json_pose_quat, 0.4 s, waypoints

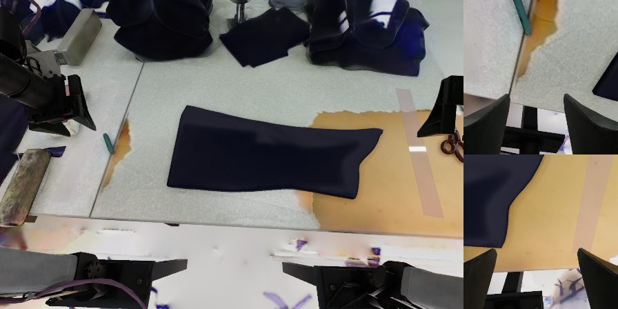R 302 -431 210, 43 -5 -90, -8 -100 1, 87. L 324 376 176, 26 4 -96, 27 -96 4, 58. Camera 69 1 568, 43 2 -90, 3 -100 -1
{"right": {"position": [0.302, -0.431, 0.210], "rotation": [0.015, 0.974, -0.038, 0.223], "gripper": 0.087}, "left": {"position": [0.324, 0.376, 0.176], "rotation": [0.001, -0.981, -0.140, -0.134], "gripper": 0.058}}

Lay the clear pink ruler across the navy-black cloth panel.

{"right": {"position": [0.334, -0.506, 0.110], "rotation": [0.015, 0.975, -0.067, 0.210]}, "left": {"position": [0.383, 0.417, 0.054], "rotation": [0.015, -0.959, -0.281, -0.042], "gripper": 0.044}}
